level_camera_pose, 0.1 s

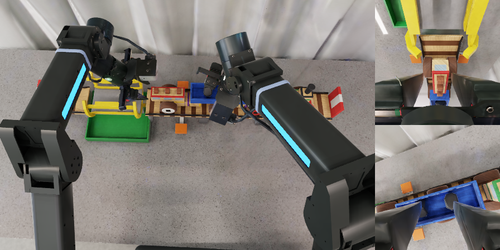R 95 644 342, -6 90 44, 93 21 -30, 45. L -124 684 341, 52 86 -2, 3 0 100, 46. Camera 845, -1 94 33, 100 1 0
R524661336494590544593521470045 L469671335552586498503500600046

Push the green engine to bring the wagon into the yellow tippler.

R527660334488593535586527457046 L467668334552585498503500600047
